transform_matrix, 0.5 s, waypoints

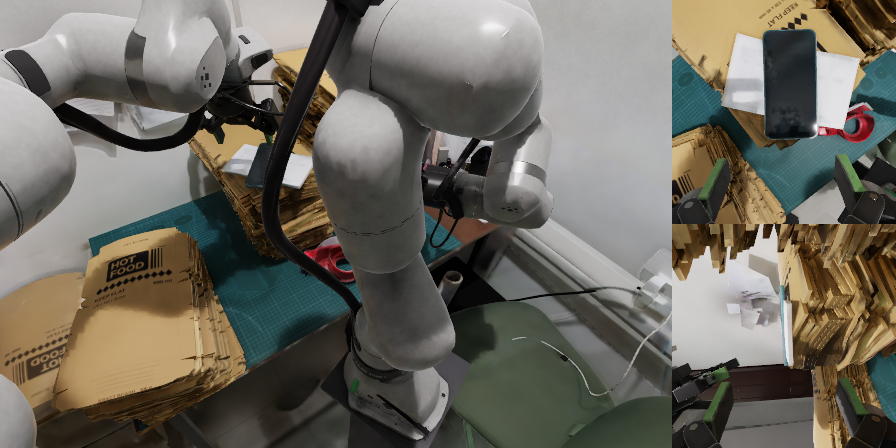R 193 -547 289, 96 27 -5, -5 -1 -100, 91. L 386 -374 396, 21 -31 -93, -83 -56 0, 91. Camera -122 4 795, 42 -55 -72, -79 -61 0
right matrix: 0.274 -0.050 0.960 0.193 -0.962 -0.010 0.274 -0.547 -0.004 -0.999 -0.050 0.289; gripper: 0.091
left matrix: 0.522 -0.827 0.209 0.386 -0.767 -0.562 -0.310 -0.374 0.373 0.001 -0.928 0.396; gripper: 0.091

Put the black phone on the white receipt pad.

done
